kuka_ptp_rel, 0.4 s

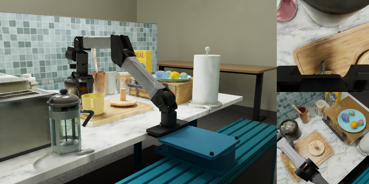R joints 9 142 142 -82 3 29, 460 85 101, 14 -4 -99, -35 -94 -2, 44. Camera -583 774 347, 68 -70 -19, -72 -70 0

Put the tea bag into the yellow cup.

PTP_REL {A1 0.10, A2 -1.02, A3 -3.33, A4 1.24, A5 -0.21, A6 0.47}
GRIP(43.6)
